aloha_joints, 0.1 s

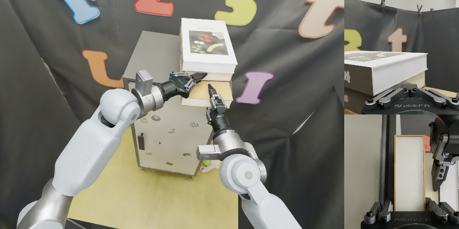R joints -78 -64 88 84 52 -27 -25, 563 -38 960, 95 32 -2, 2 1 100, 40. L joints 85 69 -74 -58 -147 33 20, 582 -17 1013, 69 -72 -4, -72 -69 0, 0. Camera 67 33 1452, 60 5 -80, 17 -98 7
[1.485, 1.209, -1.290, -1.016, -2.572, 0.568, 0.352, 0.00, -1.370, -1.112, 1.543, 1.463, 0.908, -0.479, -0.443, 0.39]

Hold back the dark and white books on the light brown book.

[1.489, 1.219, -1.288, -0.991, -2.569, 0.582, 0.355, 0.00, -1.272, -1.079, 1.527, 1.533, 0.944, -0.499, -0.464, 0.00]
